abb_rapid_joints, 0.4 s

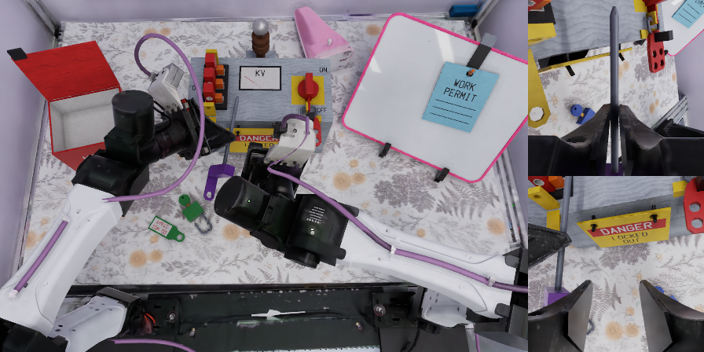R joints 67 93 83 -41 52 61, 259 19 243, 88 6 -48, -7 -97 -25, 44. L joints -19 76 56 -11 29 -40, 321 88 227, 55 -71 -45, -21 -63 74, 7. Camera 22 27 893, 31 -1 -95, -3 -100 0
T_ROB_R: MoveAbsJ [67.2,92.8,83.2,-41.5,51.8,60.7], vmax, fine, tool0;
T_ROB_R: g_MoveTo 44.2;
T_ROB_L: MoveAbsJ [-19.3,75.9,56.1,-10.8,29.2,-40.2], vmax, fine, tool0;
T_ROB_L: g_MoveTo 6.7;

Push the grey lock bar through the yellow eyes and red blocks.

T_ROB_R: MoveAbsJ [78.0,92.5,76.1,-26.0,68.1,73.3], vmax, fine, tool0;
T_ROB_R: g_MoveTo 43.3;
T_ROB_L: MoveAbsJ [-19.2,75.8,56.2,-9.6,30.0,-40.4], vmax, fine, tool0;
T_ROB_L: g_MoveTo 0.0;
